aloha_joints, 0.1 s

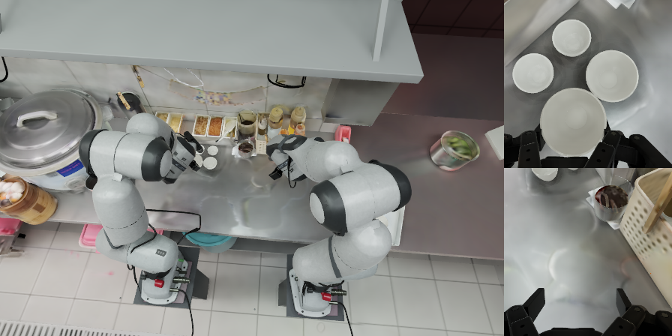R joints 8 2 13 -151 63 162 -102, 442 -133 113, 20 38 -90, 89 -46 0, 88. L joints -11 17 4 -144 -63 167 98, 480 267 33, 20 -22 -96, -72 -69 1, 65. Camera -151 -48 1221, 47 2 -88, 7 -100 2
[-0.194, 0.299, 0.067, -2.510, -1.093, 2.915, 1.710, 0.73, 0.136, 0.034, 0.229, -2.630, 1.106, 2.826, -1.781, 1.00]

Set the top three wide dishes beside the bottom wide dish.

[-0.189, 0.302, 0.061, -2.506, -1.109, 2.920, 1.726, 0.94, 0.136, 0.034, 0.229, -2.630, 1.105, 2.826, -1.781, 1.00]
